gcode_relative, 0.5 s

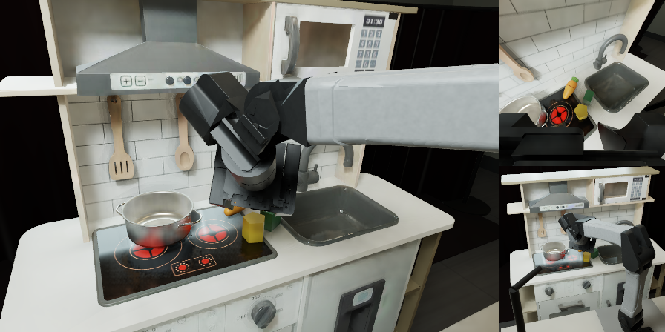R 376 88 90, 69 -44 -57, -56 -83 -3, 67. Camera -23 300 355, 82 -41 -39, -43 -90 5

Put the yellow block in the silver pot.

G91 G1 X2.5 Y-0.8 Z-0.6 A0.1 B0.4 C0.0 S67.2
